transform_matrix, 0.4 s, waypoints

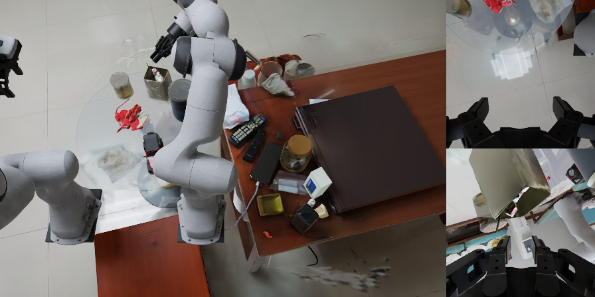R 567 -43 193, -57 70 -44, -82 -42 39, 29. L 292 359 370, 0 2 -100, -100 1 0, 85. Camera -391 -327 1260, 45 1 -89, 0 -100 0
right matrix: -0.087 -0.819 -0.567 0.567 -0.583 -0.420 0.695 -0.043 -0.807 0.392 -0.441 0.193; gripper: 0.029
left matrix: -0.006 -1.000 0.003 0.292 -1.000 0.007 0.020 0.359 -0.020 -0.003 -1.000 0.370; gripper: 0.085

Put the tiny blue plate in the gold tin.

right matrix: -0.284 -0.790 -0.544 0.540 -0.667 -0.245 0.704 -0.068 -0.689 0.562 -0.457 0.231
left matrix: -0.007 -1.000 0.003 0.292 -1.000 0.007 0.020 0.359 -0.020 -0.003 -1.000 0.371
